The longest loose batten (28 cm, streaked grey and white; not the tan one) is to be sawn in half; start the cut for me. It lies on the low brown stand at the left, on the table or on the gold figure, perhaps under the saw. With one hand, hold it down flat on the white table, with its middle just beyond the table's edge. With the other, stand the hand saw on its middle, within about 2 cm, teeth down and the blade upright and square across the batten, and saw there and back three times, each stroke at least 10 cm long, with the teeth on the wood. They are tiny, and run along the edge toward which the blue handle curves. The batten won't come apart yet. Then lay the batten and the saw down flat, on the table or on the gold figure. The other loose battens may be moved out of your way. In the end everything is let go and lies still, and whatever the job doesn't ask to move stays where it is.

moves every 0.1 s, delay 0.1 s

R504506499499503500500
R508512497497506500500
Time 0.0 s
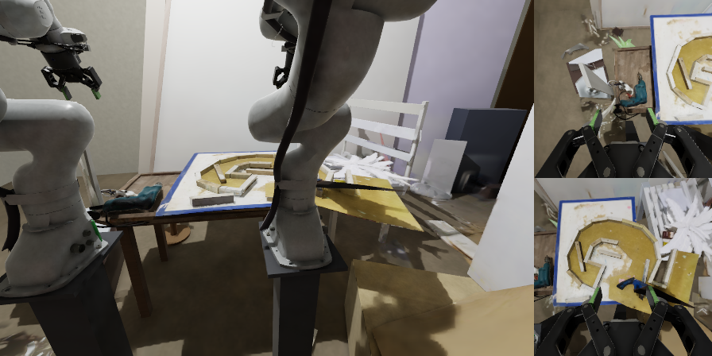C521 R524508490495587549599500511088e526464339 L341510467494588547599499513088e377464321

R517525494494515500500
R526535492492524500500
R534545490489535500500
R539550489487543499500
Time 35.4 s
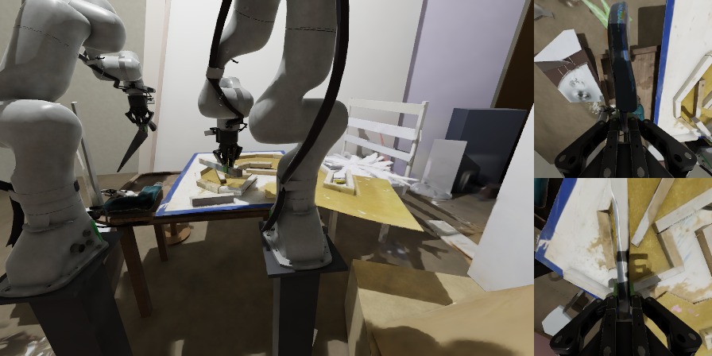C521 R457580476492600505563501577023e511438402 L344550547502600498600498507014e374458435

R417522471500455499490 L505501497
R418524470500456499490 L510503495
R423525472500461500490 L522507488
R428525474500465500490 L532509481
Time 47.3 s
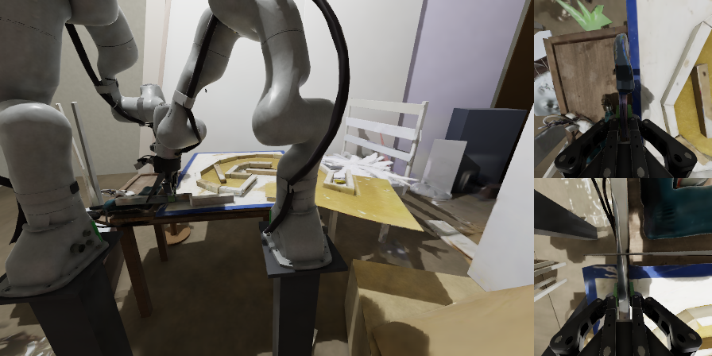C521 R407601455491600499488500599023e487452432 L382583523500597522600498507014e381448419

R500503499 L512503414
R500503499 L511499420502499499490
R500503499 L510496429503499498490
R500503499 L508495451505500498490
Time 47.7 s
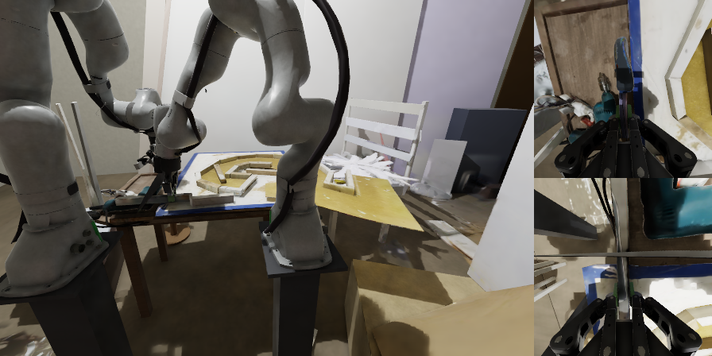C521 R407601455491600499488500599023e487452432 L384587503498598521600501507014e379443410

R500503499 L506495469506500498490
R500503499 L504496495507500498490
R500503499 L502498514507499498490
R500503499 L499500539507500499490
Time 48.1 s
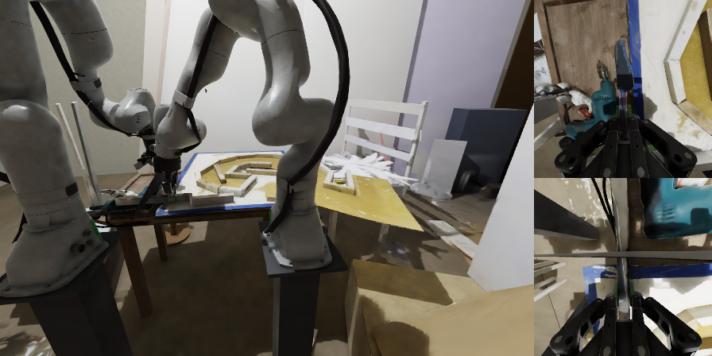C521 R407601455491600499488500599023e487452432 L385586494499597526600499508014e373441404

R500503499 L495503559507500501490
R501503499 L490508578505501502490
R500503499 L488513590503500503490e515530564
R500503499 L490518584501500503490
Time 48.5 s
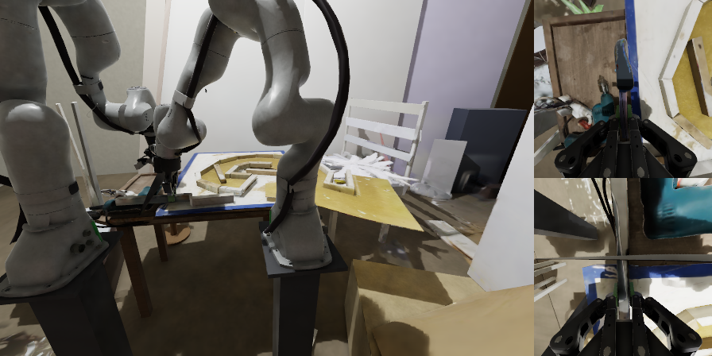C521 R407601455491600499488500599023e487452432 L384583508501595533600496508014e376443409

R501503499 L492521572
R500503499 L497521551
R501503499 L501518533
R500503499 L504514519
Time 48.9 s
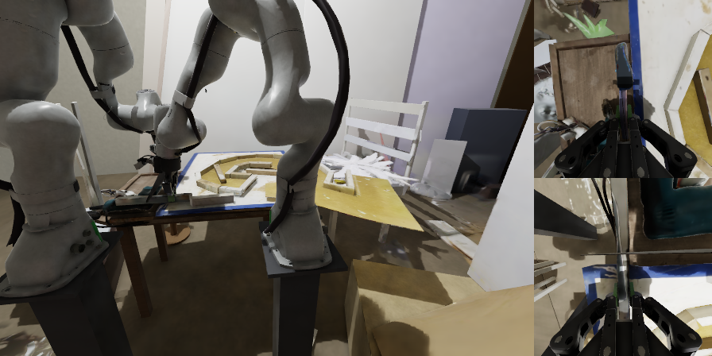C521 R407601455491600499488500599023e487452432 L381586526499594534600498508014e378449422

R500503499 L504511510
R500503499 L503508506
R500503499 L502507505
R500503499 L502507505
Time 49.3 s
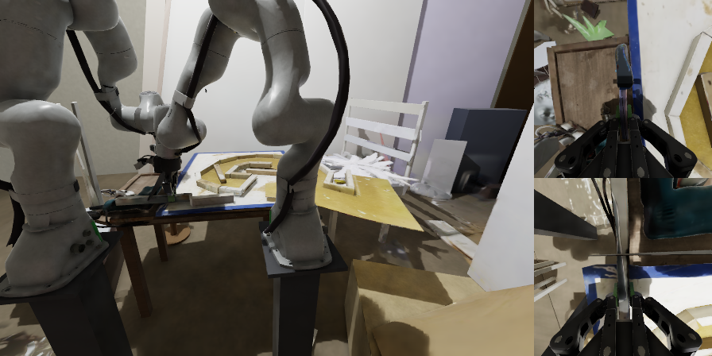C521 R407601455491600499488500599023e487452432 L381587529499594534600498508014e378451425

R500503499 L502507505
R500503499 L501507505
R500503499 L501506504
R501503499 L500504503
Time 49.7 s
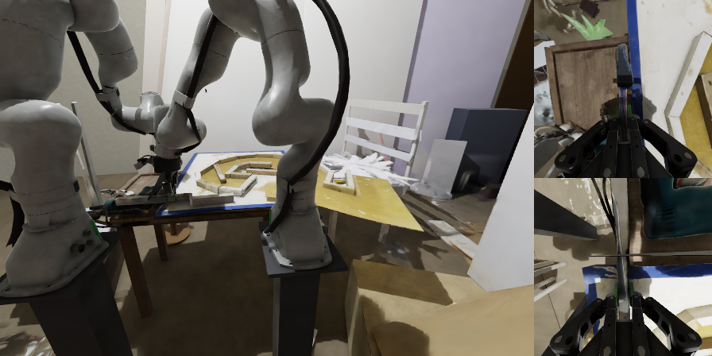C521 R407601455491600499488500599023e487452432 L382588529499594533600498508014e378451425

R500503499 L500502502
R501503499
R501503499
R500503499
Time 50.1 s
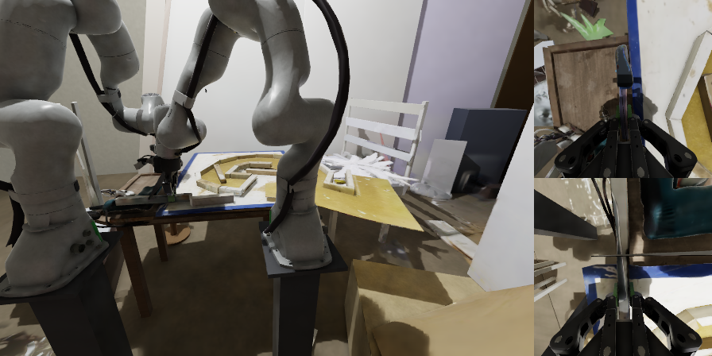C521 R407601455491600499488500599023e487452432 L382589530499595532600498508014e379452427

R500503499
R500503499
R500503499
R500503499
R500503499
R501503499
R500503499
R500503499 L500496499
R500503499 L501493500
R500503499 L502486504499500501490
R500503499 L503480508499500502490
R501503499 L506474515499500506490
R501503499 L509471521499500509490
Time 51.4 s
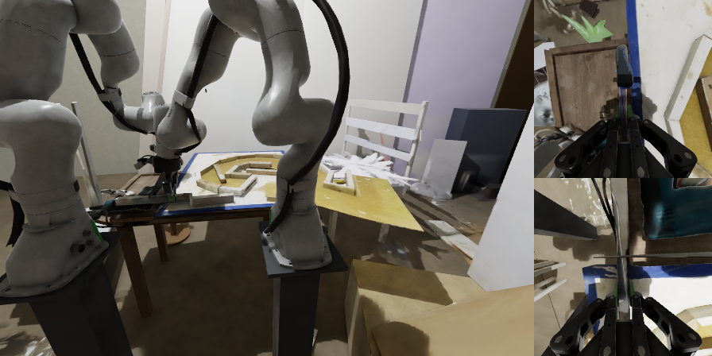C521 R407601455491600499488500599023e487452432 L382587532499595532600499507014e379452426

R501501499 L512474527500500512490
R501498500 L514479531500499515490
R505489501 L513487536500499518490
R508481502 L511495540500499520490
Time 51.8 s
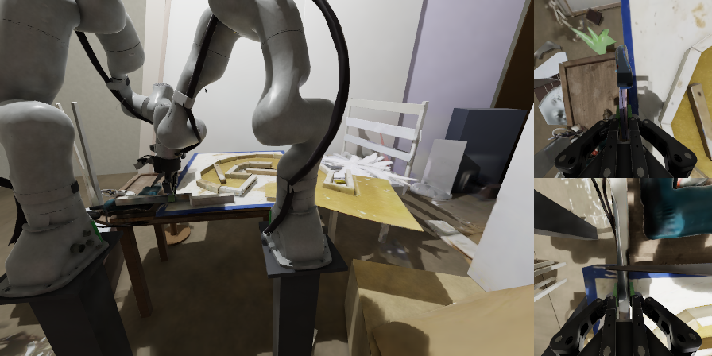C521 R407601455491600499488500599023e487452432 L385580538491594532600507506014e383452424

R521469507 L510502545501500522490
R534457511 L508506548501500524490
R555450517 L508508550502500525490
R573448520 L508508551502500525490
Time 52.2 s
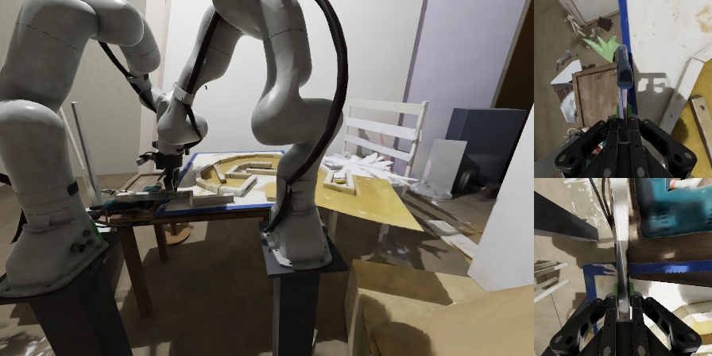C521 R409597458489599497489502599023e491450431 L390577548474592531596526504014e394458428

R587454520503499498490 L508508552503500525490
R594462519503499498490 L508508551503500524490
R596470517503499498490 L507509551504500524490
R595475516503499498490 L507510550504500523490
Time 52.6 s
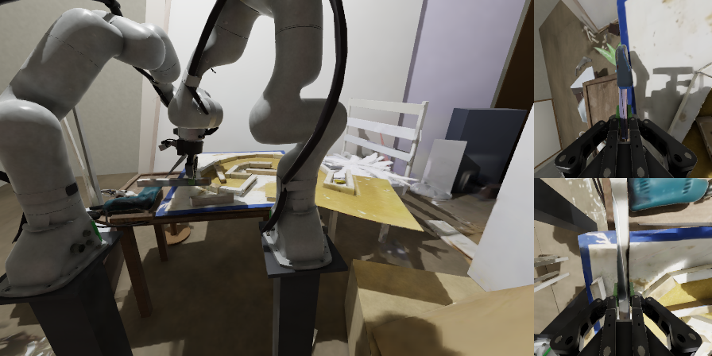C521 R428587466488599496489503599023e502442419 L394580559458585531590543503014e404471435

R593479516503500498490 L507513548505500522490
R591482515 L507514547505500520490
R590484514 L506516542505500517490
R589486513 L504517538505500514490
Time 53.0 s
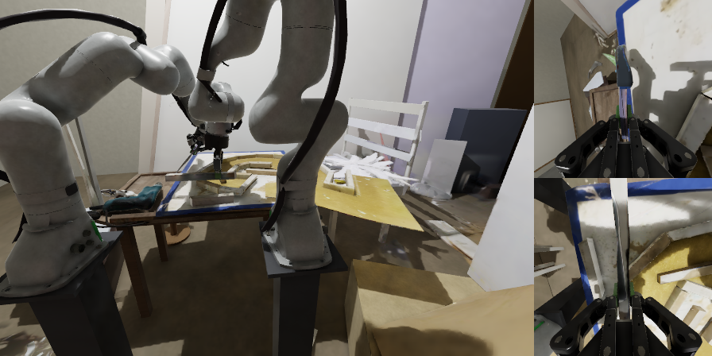C521 R453584473490599498489501599023e509438407 L397585569446578531582556502014e410486442

R588488511 L501516531504500511490
R586489509 L498514525504500508490
R585490507 L498509518504499506490
R584491506 L498505512504499505490
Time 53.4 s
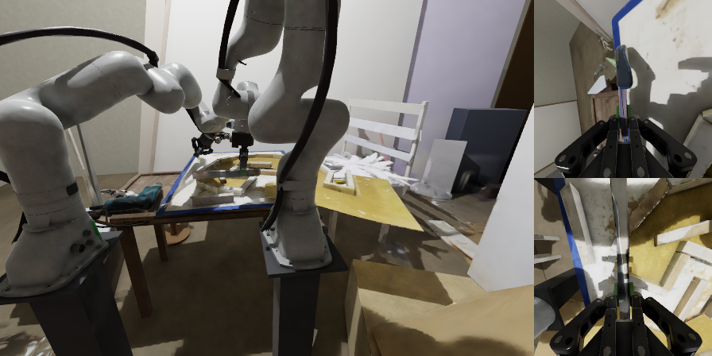C521 R478583480491600498490501599023e514437403 L399590576441574532579562502014e410498446

R584492504 L499501508503499504490
R584494502 L499499505503499504490
R584496499 L499499504503499504490
R582497496500500500490 L498499504503499504490
